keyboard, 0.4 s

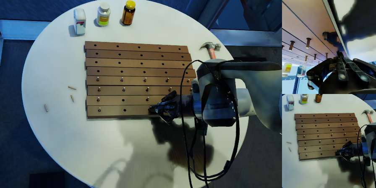R 223 806 413, -68 71 20, -28 0 -96, 4. Camera 850, 19 85 49, 98 -21 0

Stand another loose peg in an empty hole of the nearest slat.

> f2 x2
